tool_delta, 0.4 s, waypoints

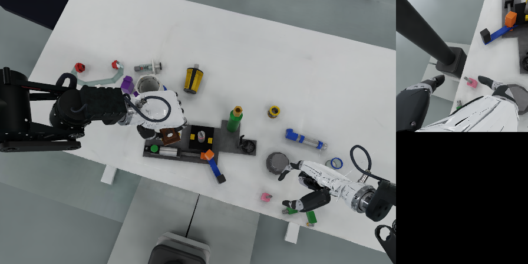R 182 631 43, -68 69 -25, -1 34 94, 50, tips 0 94 197, -1 172 206, -11 117 143, -31 122 144, -48 129 144. L -80 616 173, 6 97 -23, 94 3 35, 29, tips 26 102 198, 28 161 207, 31 119 145, 50 121 142, 66 128 140. Camera 760, -2 96 27, 100 2 0

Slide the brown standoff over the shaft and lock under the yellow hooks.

R500500500500500500505t500500500i500500500 L481569492497501485471t500500500r500500500
